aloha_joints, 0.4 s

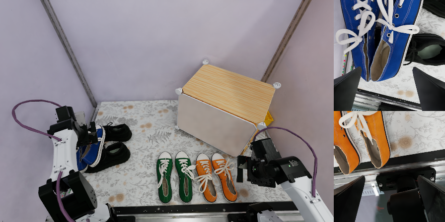R joints 10 49 54 -76 5 21, 130 -282 170, 33 -3 -94, -18 -98 -4, 86. L joints 25 87 79 -54 2 8, 309 446 190, 45 17 -88, 29 -96 -3, 84. Camera -110 64 894, 66 -1 -75, -2 -100 0
[0.430, 1.521, 1.379, -0.939, 0.034, 0.133, 0.97, 0.174, 0.853, 0.935, -1.331, 0.081, 0.361, 0.99]

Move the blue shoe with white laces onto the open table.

[0.592, 1.716, 1.557, -0.846, 0.181, 0.305, 0.97, 0.174, 0.853, 0.935, -1.331, 0.081, 0.361, 1.00]
